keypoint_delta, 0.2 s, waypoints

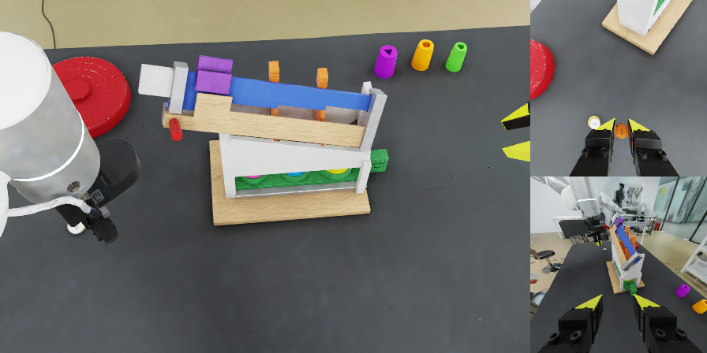R 313 616 432, -78 61 13, 17 0 99, 38. L -233 757 380, 2 99 11, 65 7 -76, 18. Camera 842, 0 85 52, 100 0 0

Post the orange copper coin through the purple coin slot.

R500500500499500496500500505 L528446473495494549511492523
